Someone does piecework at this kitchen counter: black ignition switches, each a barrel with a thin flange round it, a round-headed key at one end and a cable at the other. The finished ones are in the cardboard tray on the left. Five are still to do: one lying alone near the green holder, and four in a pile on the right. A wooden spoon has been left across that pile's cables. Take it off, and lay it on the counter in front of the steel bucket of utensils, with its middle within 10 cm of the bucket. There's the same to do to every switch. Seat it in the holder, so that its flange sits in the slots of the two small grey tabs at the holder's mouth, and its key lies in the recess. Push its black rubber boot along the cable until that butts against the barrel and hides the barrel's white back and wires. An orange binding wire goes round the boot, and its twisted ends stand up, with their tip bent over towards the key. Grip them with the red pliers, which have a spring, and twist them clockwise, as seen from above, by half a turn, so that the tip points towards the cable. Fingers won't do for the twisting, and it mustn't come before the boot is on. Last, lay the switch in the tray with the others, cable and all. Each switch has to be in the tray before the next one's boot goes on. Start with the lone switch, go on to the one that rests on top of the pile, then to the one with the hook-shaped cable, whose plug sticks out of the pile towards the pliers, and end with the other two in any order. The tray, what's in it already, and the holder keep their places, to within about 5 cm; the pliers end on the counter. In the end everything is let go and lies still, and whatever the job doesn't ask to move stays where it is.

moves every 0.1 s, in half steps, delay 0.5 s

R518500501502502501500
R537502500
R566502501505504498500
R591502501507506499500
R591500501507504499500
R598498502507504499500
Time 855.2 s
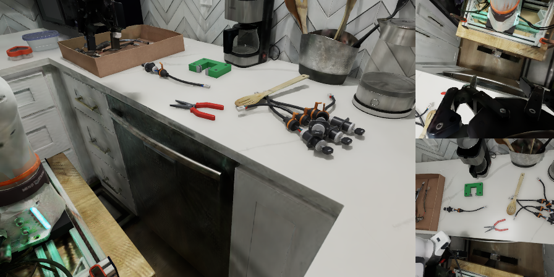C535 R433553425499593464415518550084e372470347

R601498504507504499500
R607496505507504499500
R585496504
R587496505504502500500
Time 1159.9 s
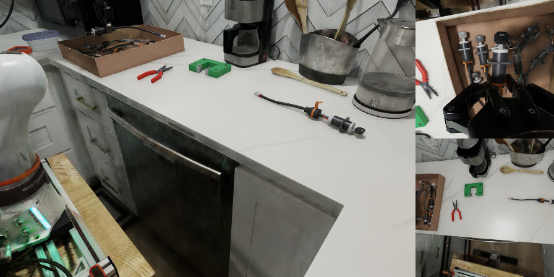C535 R394567543497600500434498575031e369501426

R515554522499496493490
R510538519
R507524516
R503516511
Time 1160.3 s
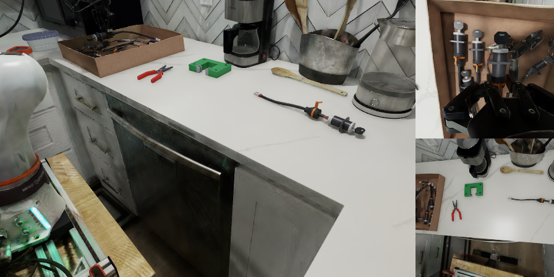C535 R394576548497600500424498565031e371505429

R502510508
R501510507e510502503
R502510505e510502503
R503510502
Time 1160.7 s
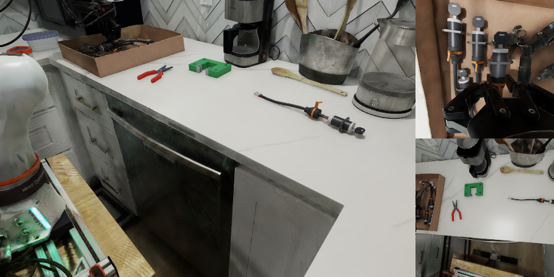C535 R396586550499600499423500564031e371509432

R504508500
R505506498
R505504498
R505502498
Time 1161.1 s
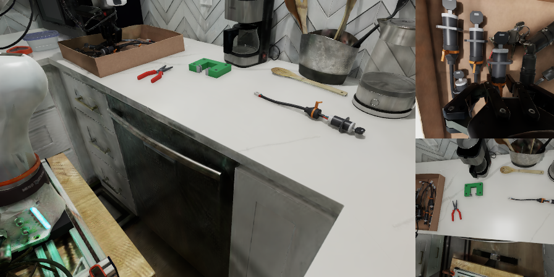C535 R396589551498600500423499564031e371511433

R506502497
R506500497
R506500497
R506500497
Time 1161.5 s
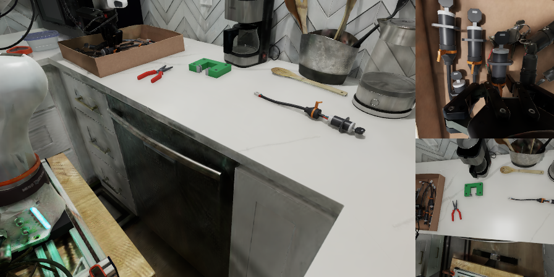C535 R396590551497600500423498564031e372511433

R504500498
R502498497
hold
hold
hold
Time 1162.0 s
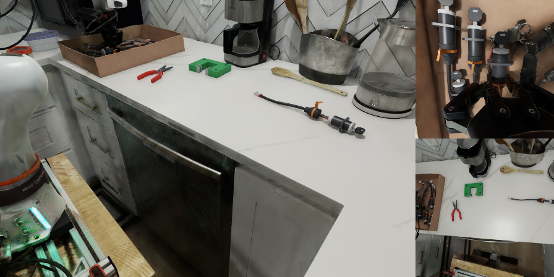C535 R396590551499600500423500563031e372511433

hold
hold
R498496499
R498496499
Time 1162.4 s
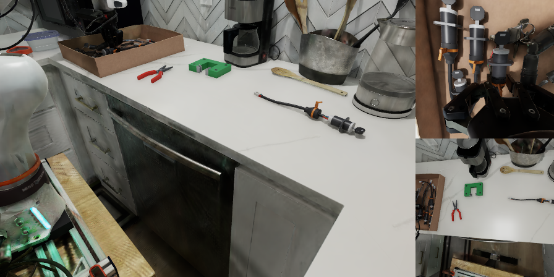C535 R397591551500600500422501563031e372511433

R498496499
R498496499
R498496499
R498496499
R498496499
R498496499
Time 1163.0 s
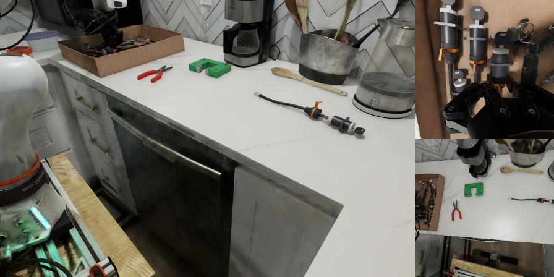C535 R397590551500600500423501564031e372511433

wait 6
R498508499
R498516499
R499514497499500502514
R503512499500500500511
R504510500500500500511
R504510500500500500505
R504482500
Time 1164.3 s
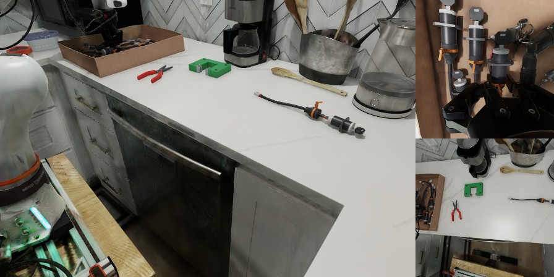C535 R396590551500600500423500564031e372511433

R504456500
R508410498
R513374493
R535382478498494499500
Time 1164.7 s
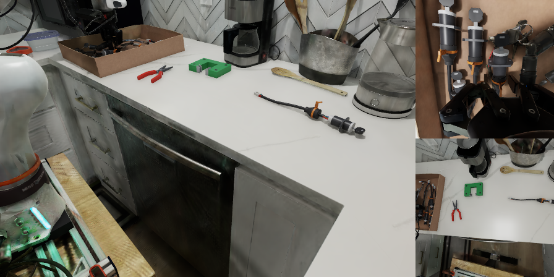C535 R396591551500600500423500564042e372511433

R555408467498490499500
R571440455498484499500
R556474463498486499500e513460477
R558494455498484499500e510458471
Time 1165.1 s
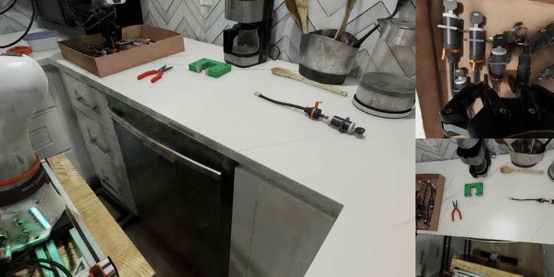C535 R396582551499600500423499563042e373508432

R562504452498482499500
R569508447500478500500
R555508455502480501500
R557506452502480501500
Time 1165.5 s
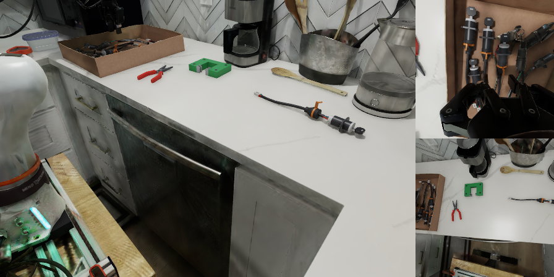C535 R405568547499600500421499561042e377502429

R563506450502480501500
R573504445503478499500
R561504454503482499500
R562502452503482499500
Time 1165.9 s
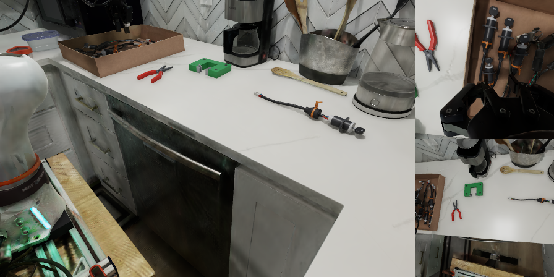C535 R415568540500600499416501555042e379496425

R565502450503480499500e522460464
R577502445503478499500e526460462
R562502455504482500500
R564502456503480502500
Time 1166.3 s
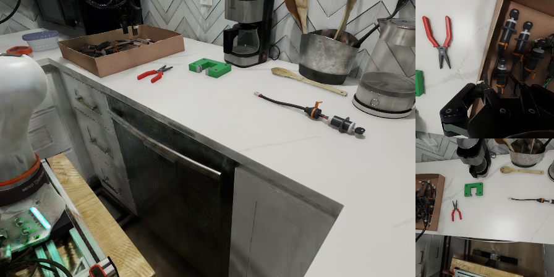C535 R424568534499600498413500549042e381492422

R565502454504480500500
R576504451504478500500
R562504459504482500500
R566502457504482500500
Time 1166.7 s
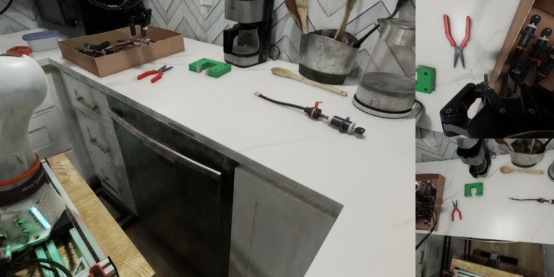C535 R435568526500600498409501542042e384488418

R571500455503480499500
R581500449503478499500
R569500459504482498500e527480476
R573500456504482498500e529480473
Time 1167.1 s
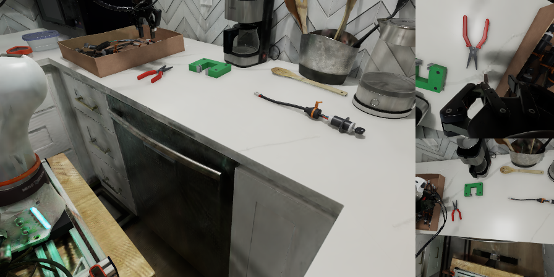C535 R443568520499600498406500535042e387485415

R572502453505480498500
R577502449504478500500
R562502459504482500500
R565502458504480500500
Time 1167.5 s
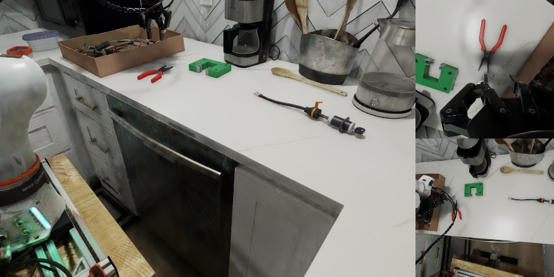C535 R454568512499600497404500527042e391482412

R568502458505478498500
R578504452504476498500
R564504460504482498500
R566502457504482498500
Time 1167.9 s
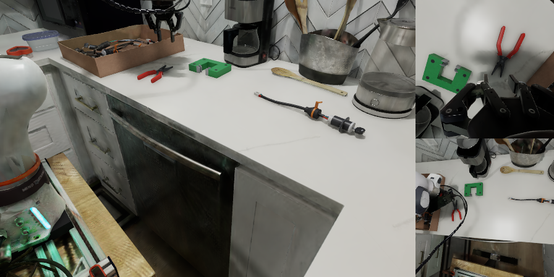C535 R464568506499600497402500521042e395481410

R569502454504480498500
R580502448504476498500
R568502458504480498500
R569502454504480498500e528494483
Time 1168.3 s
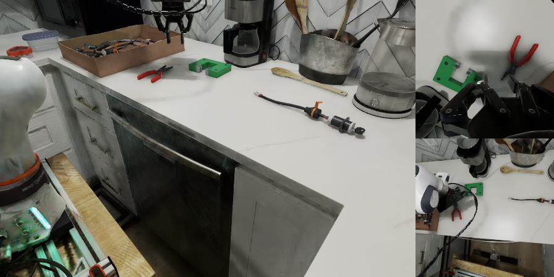C535 R474568499499600498401499512042e399480408

R570502453504478498500e530494483
R578504448504476498500
R564502456505480498500
R567502455505480498500
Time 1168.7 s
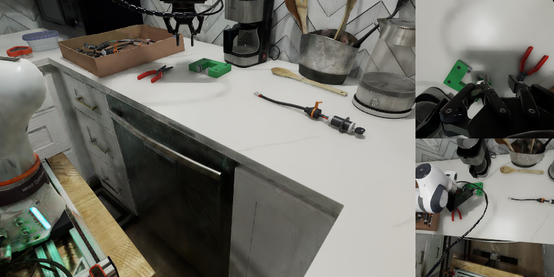C535 R483568492499600498400499503042e402479406

R568504453504478498500
R575504448504476498500
R562504459504480498500
R566504457504480498500
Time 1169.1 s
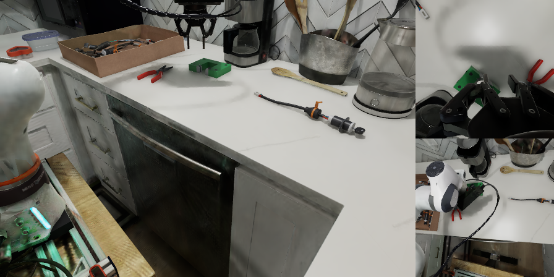C535 R493568484499600498400499494042e406479405

R571506455504478498500
R579506450504476498500
R567506462504480498500
R572506462504480498500
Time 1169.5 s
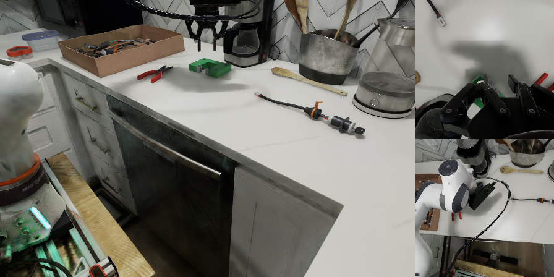C535 R501568477499600498401499486042e409479404

R574506462504478498500
R585508456504474498500
R573510465503480499500e538520510
R576510463503480499500e542522510
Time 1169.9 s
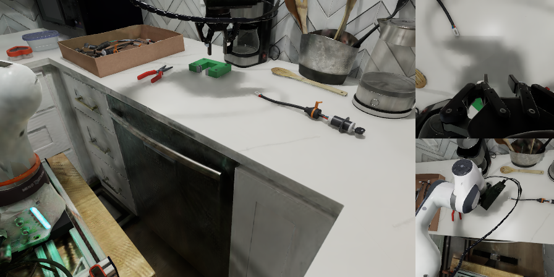C535 R510568467499600498403499476042e412479403

R578510459503478499500
R584510449501474498500
R570510461500478500500
R570512461500478500500
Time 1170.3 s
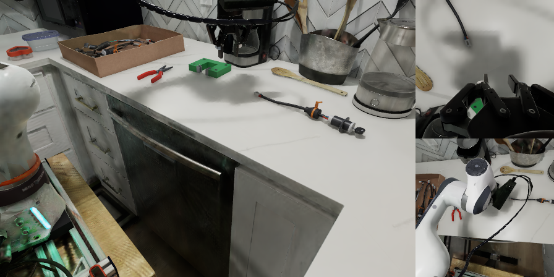C535 R518568460500600499405499467042e416479402

R574512459502476501500
R582514452502474501500
R570512461502480501500
R574514459500482500500
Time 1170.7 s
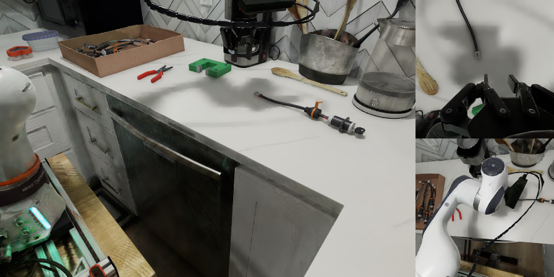C535 R528568451500600499410500457042e421481401

R576516458500480500500
R582518452500478500500
R570518461502482501500
R574520459502484501500
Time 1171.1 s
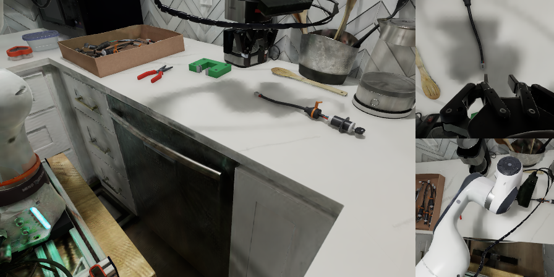C535 R536569444500600499414500449042e425483401

R576522458502484501500
R585524451502484501500
R572522462502488501500e563548494
R574526459502490501500e567552492
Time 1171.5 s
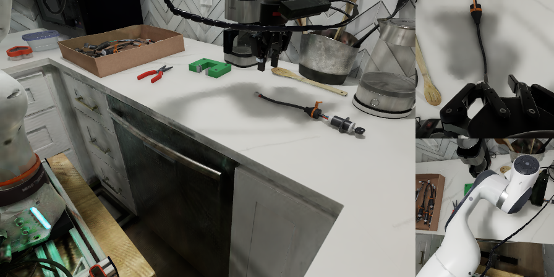C535 R545570436501600499418500443042e431486401

R576528458502490501500
R582530448500490500500
R571530460500492500500
R570534461500492500500
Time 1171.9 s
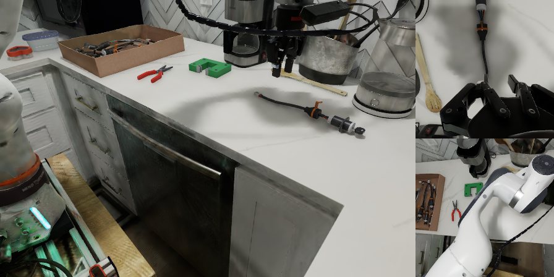C535 R553571429500600499421500438042e437491400

R567534467502494501500
R565532470502494501500
R560530472502494501500
R554528478502494501500
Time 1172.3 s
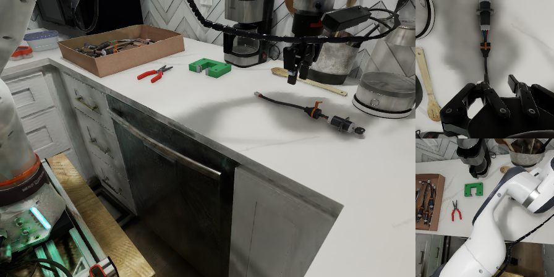C535 R562573421500600499422500437042e445495397

R546526484502494501500
R540524490502494501500
R536524493503494499500
R532524495503494499500
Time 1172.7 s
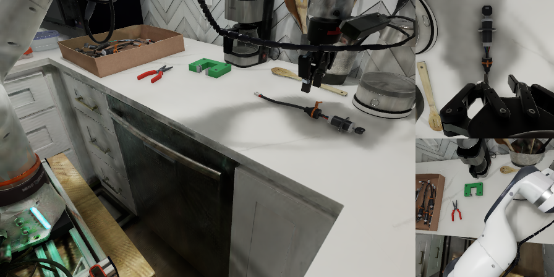C535 R569575414500600499423499437042e451501395

R529522493503494499500
R527522492503494502500
R526522494503494502500
R524522498503494502500
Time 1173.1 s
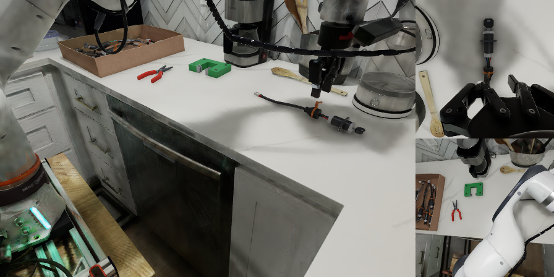C535 R573577411500600498423499437042e455506393

R520522502503492499500
R515520506503492499500
R512518507503494499500
R512518507503494499500
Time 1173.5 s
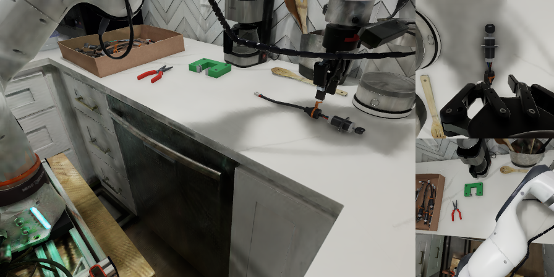C535 R576577409500600498422499437042e457508392

R512518507503494499500
R512516502
R510512499
R509506496
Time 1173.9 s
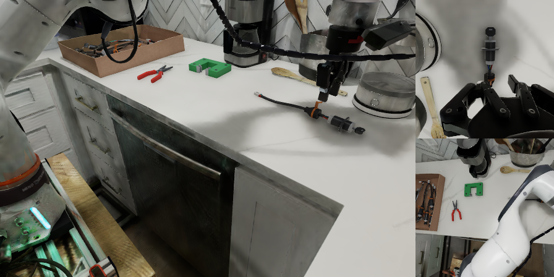C535 R577578409500600498423499436042e459510392

R505500496
R504496498
R500496500
hold
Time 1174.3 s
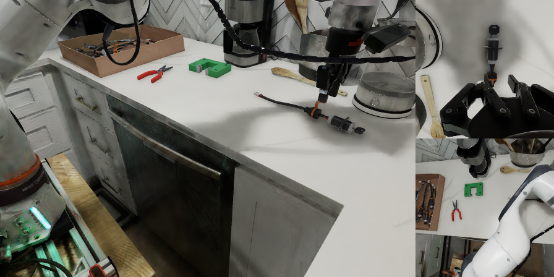C535 R577580410500600500424500435042e459511392

hold
hold
R496500500
R496500500
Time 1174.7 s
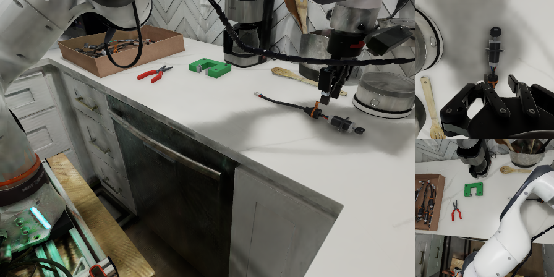C535 R578580410500600499425500434042e460512391

R496500500
R496500500
R496500500
R496500500
R496502500
R496502500
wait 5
R509510492505500496500
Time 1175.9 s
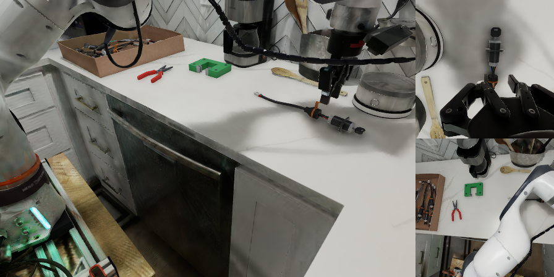C535 R578580410500600499425500434042e460512392

R520522481509500489500
R525538475512500486500
R523544476512500486500
R513534485508500491500
R507530495506498494500
R504526505505496496500
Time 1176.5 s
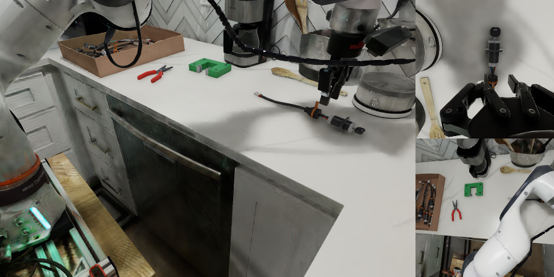C535 R580582408503600501424502435042e460512392

R505524507505496496500
R507520508505496496500
R507518508503496495500
R508518509503496495500
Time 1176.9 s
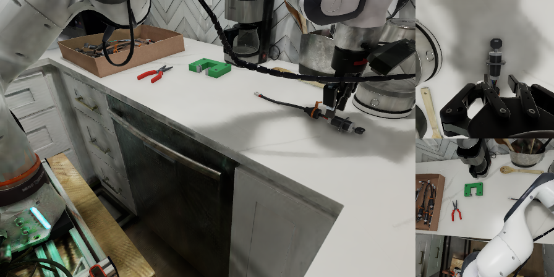C535 R582588404506600503423507436042e459511392

R507520511503496495500
R509522512
R510522510
R510516510
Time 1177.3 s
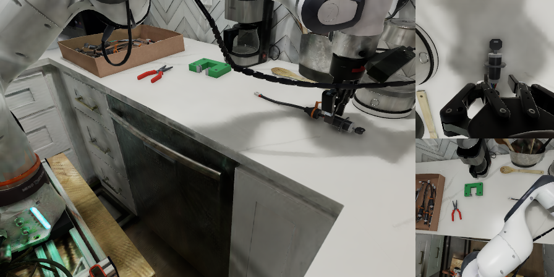C535 R582591404506600504424507436042e459511392

R511512509
R511510509
R511508509
R511508509
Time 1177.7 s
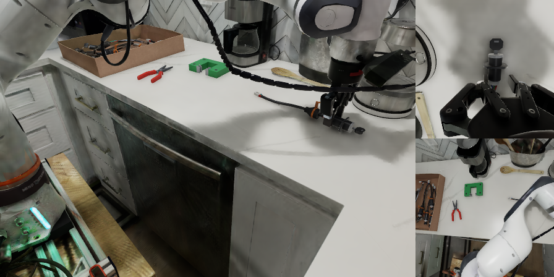C535 R582593405507600504424508436042e459511393

R509508508
R507506504503498499460
R507504499502500501460
R506500497500500500461
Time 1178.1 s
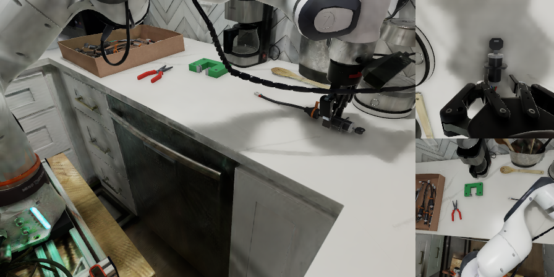C535 R582594405507600504424508436042e459511393

R506498497500500500471
R504498500500500500473
R503498502500500500473
R503498502500500500473
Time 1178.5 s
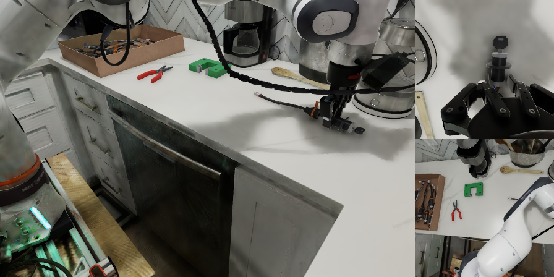C535 R582595406508600506425510435028e459511393

hold
hold
hold
hold
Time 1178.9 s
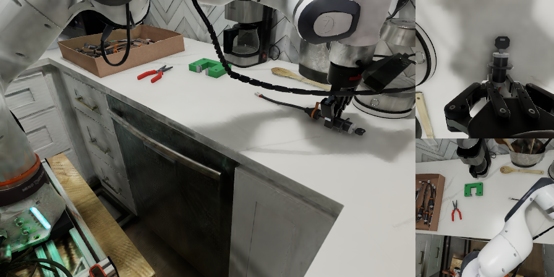C535 R583595405508600506425510435027e459512392

hold
hold
hold
hold
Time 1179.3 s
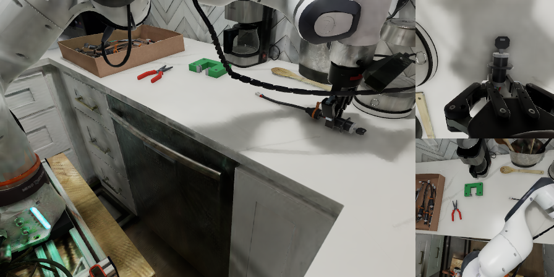C535 R583595406509599506425510435027e459512392

R497472501
R496446500
R482408495
R466378490
R439370491497514501490
R414376493496526502490
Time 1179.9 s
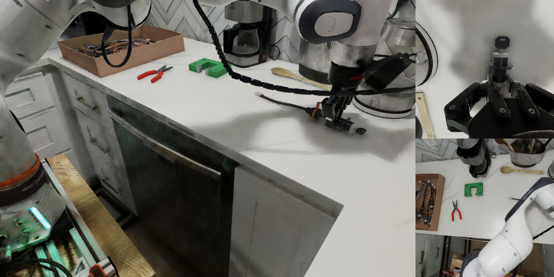C535 R583595406508599506425510435027e459512392

R402418502495542504490
R397458508494552506490
R397488511496558507490
R406504509494560506490e419426509
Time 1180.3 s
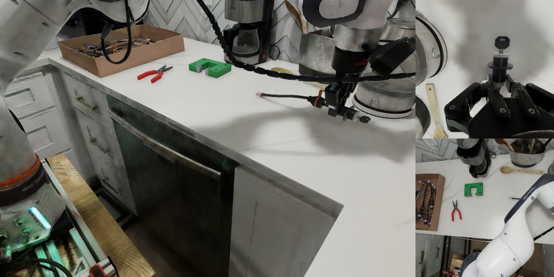C535 R582579406509599507424512436027e456506392

R411506507495560504490
R414504506496560502490
R414498509499560502490
R414496509497560501490
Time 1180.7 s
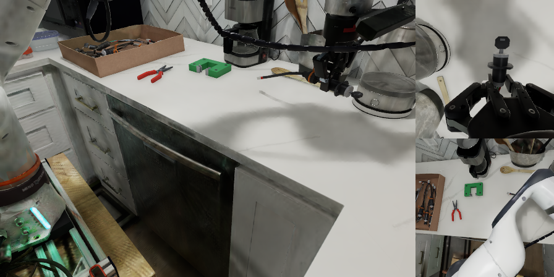C535 R571570410508600504411509455027e447496394

R414496509498560499490
R414498509498560499490
R414500509500560500490
R415500507499560502490
